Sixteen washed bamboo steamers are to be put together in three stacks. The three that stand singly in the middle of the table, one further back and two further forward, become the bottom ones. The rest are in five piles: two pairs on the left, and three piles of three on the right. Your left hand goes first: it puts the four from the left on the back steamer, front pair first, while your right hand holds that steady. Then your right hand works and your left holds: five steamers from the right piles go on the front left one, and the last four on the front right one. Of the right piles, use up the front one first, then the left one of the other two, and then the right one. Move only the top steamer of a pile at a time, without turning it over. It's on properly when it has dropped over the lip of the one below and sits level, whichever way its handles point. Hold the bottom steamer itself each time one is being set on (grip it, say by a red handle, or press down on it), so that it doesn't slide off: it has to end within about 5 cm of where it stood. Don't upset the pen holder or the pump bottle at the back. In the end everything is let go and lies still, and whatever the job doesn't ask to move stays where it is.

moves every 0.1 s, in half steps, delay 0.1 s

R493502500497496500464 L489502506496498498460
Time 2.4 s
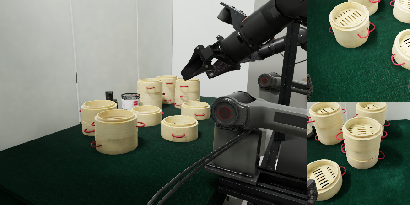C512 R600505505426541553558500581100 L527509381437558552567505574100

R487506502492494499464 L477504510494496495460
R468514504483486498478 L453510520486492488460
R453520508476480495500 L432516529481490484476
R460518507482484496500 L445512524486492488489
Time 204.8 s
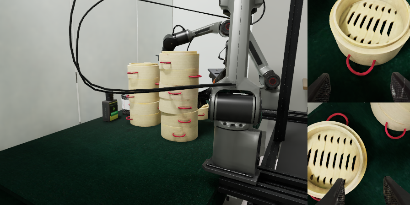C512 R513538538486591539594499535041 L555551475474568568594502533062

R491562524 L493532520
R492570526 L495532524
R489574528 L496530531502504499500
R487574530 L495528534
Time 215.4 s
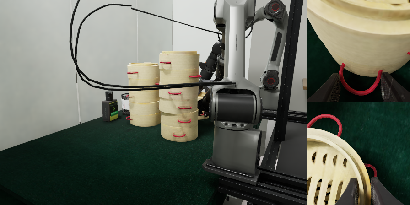C512 R553546517460591511525499597014 L552562482477568569596502529042

R504510495496500495490
R505510496496500495490
R505510496496502495490
R505510496496502495490
R505510496496500495490
R505510496496500495490
R505510496496502495490
R505510496496500495490
R505510496496500495490
R505510496496500495490
R505510496496500495490
R505510496496500495490
R505510496496500495490
R505510496496500495490
R505510496496500495490
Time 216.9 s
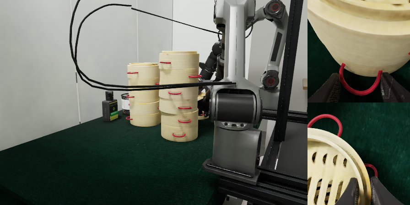C512 R553546516460591511524499597014 L552562482477568569596502529042

R505510496
R505510496
R505510496
R505508496
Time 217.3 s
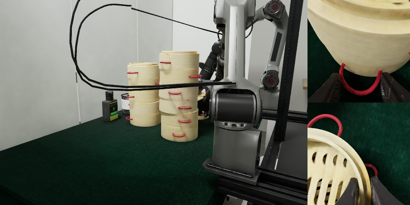C512 R553546516461591510524499597014 L552562482477568569596502530042

R505508496
R502506499498502497529
R500502500498502497529
R497500500498502497522
R491492504
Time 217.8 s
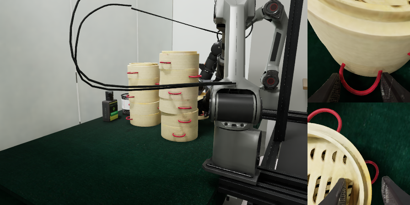C512 R554547516463593509524500597039 L552561482477568569595501530042

R491480504
R491468504
R491438504
R489410506503502508500
